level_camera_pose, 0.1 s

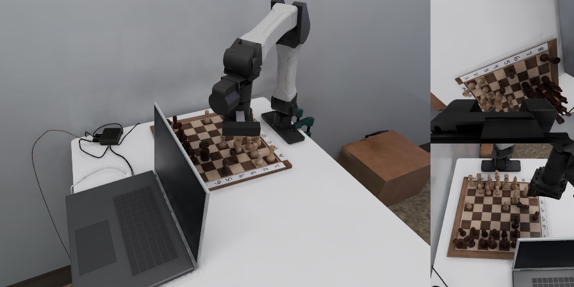R 60 513 706, -1 100 4, -100 -1 1, 28. Camera 644, 0 62 78, 100 0 0
R515628426499600504400499501028

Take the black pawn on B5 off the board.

R515632428499599513402501479028
